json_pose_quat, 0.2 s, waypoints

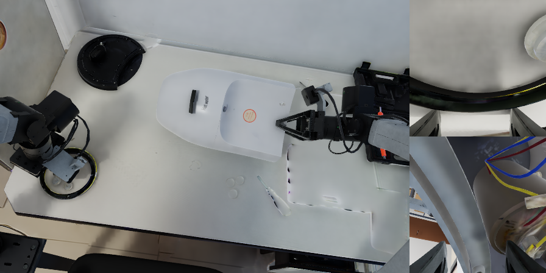R 371 -195 133, -2 98 -17, 43 -15 -89, 48. L 224 376 14, 9 32 -94, -96 28 0, 57. Camera -9 2 720, 47 -3 -88, 14 -98 11
{"right": {"position": [0.371, -0.195, 0.133], "rotation": [0.628, -0.746, -0.175, -0.137], "gripper": 0.048}, "left": {"position": [0.224, 0.376, 0.014], "rotation": [0.137, -0.589, 0.790, 0.103], "gripper": 0.057}}

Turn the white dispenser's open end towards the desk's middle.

{"right": {"position": [0.371, -0.194, 0.142], "rotation": [0.630, -0.739, -0.187, -0.147]}, "left": {"position": [0.224, 0.379, 0.008], "rotation": [0.137, -0.585, 0.792, 0.109], "gripper": 0.056}}
